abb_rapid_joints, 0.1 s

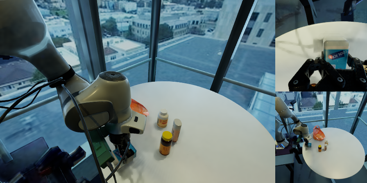R joints -13 3 -7 -159 -3 161 -3, 362 -135 51, 0 1 -100, 24 97 1, 58. Camera 173 -380 546, 63 55 -55, 66 -75 0
MoveAbsJ [-13.2,2.6,-7.4,-158.5,-3.4,160.7,-2.9], vmax, fine, tool0;
g_MoveTo 57.6;

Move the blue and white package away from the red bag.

MoveAbsJ [-13.2,1.4,-7.7,-159.2,-4.4,160.1,-2.5], vmax, fine, tool0;
g_MoveTo 18.2;
